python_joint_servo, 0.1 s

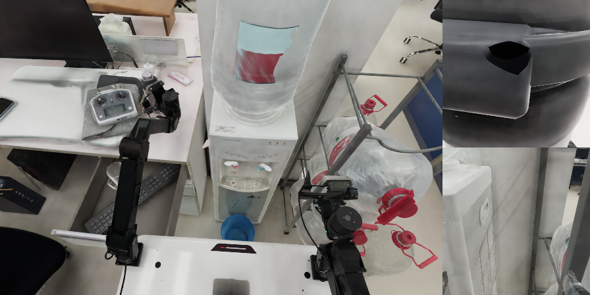R joints 6 2 0 1 4 0, 245 -290 166, 100 1 -5, 1 -100 0, 88. L joints -7 143 98 40 -48 -6, 635 356 93, 73 67 -13, 67 -74 0, 74. Camera -124 3 838, 56 4 -83, 7 -100 0
right.servo_j([0.097, 0.030, 0.000, 0.018, 0.073, 0.006])
right.gripper.move(0.088)
left.servo_j([-0.129, 2.504, 1.713, 0.689, -0.840, -0.105])
left.gripper.move(0.074)

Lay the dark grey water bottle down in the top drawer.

left.servo_j([-0.129, 2.501, 1.715, 0.676, -0.833, -0.104])
left.gripper.move(0.057)
